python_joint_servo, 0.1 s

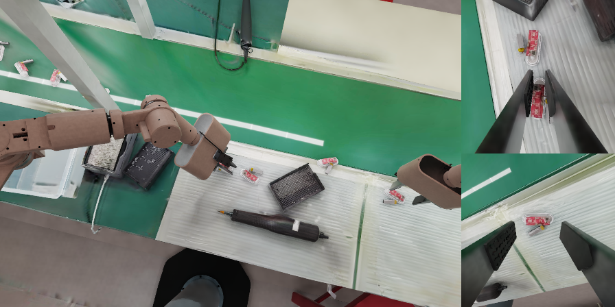R joints -21 45 33 -64 68 99 35, 511 -519 65, 1 -1 -100, -38 -92 0, 60. L joints 1 95 22 -57 -125 49 59, 480 -32 33, -6 -50 -86, -96 27 -9, 15. Camera 267 -85 881, 29 7 -96, 23 -97 0
right.servo_j([-0.361, 0.779, 0.583, -1.110, 1.190, 1.728, 0.607])
right.gripper.move(0.060)
left.servo_j([0.025, 1.655, 0.379, -0.987, -2.184, 0.854, 1.035])
left.gripper.move(0.015)

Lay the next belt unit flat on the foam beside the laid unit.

right.gripper.move(0.059)
left.servo_j([0.030, 1.658, 0.381, -0.983, -2.182, 0.850, 1.037])
left.gripper.move(0.033)
